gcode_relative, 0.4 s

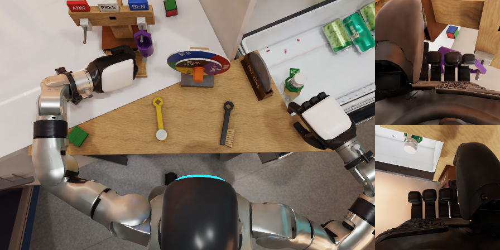R 244 -257 78, 16 57 -81, 73 48 49, 31, tips -64 77 186, -70 126 191, -56 85 122, -74 95 116, -93 101 109. L 412 212 72, 64 -5 -77, 16 99 7, 27, tips -24 -73 195, -26 -121 201, -29 -83 134, -49 -87 131, -70 -93 128. Camera 81 27 878, 18 0 -98, -1 -100 0

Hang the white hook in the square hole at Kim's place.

T1 G91 G1 X0.0 Y0.0 Z0.0 A0.0 B0.0 C0.0 S36.1
T2 G91 G1 X8.7 Y-7.2 Z-12.6 A-0.6 B-0.3 C-1.9 S38.2
T2 M100 (thumb) -0.1 1.3 0.5
T2 M100 (index) -0.1 -1.1 0.5
